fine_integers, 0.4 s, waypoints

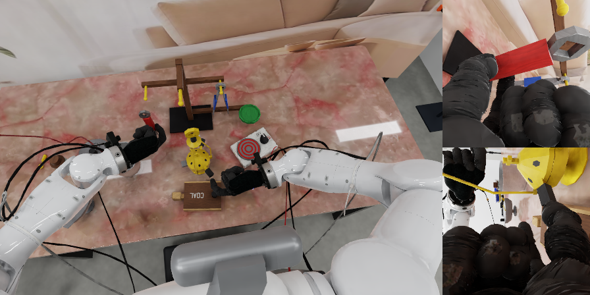R 335 -63 95, 48 57 -66, 50 -80 -33, 29, tips 10 -125 199, 7 -168 198, 8 -122 130, 21 -121 123, 31 -118 111. L 520 124 159, 84 -10 -53, -2 -99 15, 16, tips -1 126 186, -6 161 189, -1 122 125, 9 123 120, 18 125 100. Camera 78 -32 914, 40 -7 -91, -17 -99 0
33534,-6278,9479,-24267,-5128,-8780,2942,977,-12458,19949,735,-16809,19821,828,-12191,12964,2118,-12057,12329,3140,-11806,11124,51985,12357,15950,26291,796,14379,1626,-145,12577,18634,-638,16117,18891,-94,12182,12541,869,12301,11976,1769,12487,10043

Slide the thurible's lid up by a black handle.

33536,-6264,9499,-24275,-5125,-8788,3232,1009,-12483,19935,752,-16775,19805,827,-12191,12963,2118,-12057,12328,3149,-11804,11136,53646,12289,16320,26137,106,14886,0,-228,12587,18651,-638,16120,18892,-93,12182,12542,876,12299,11985,1775,12484,10049
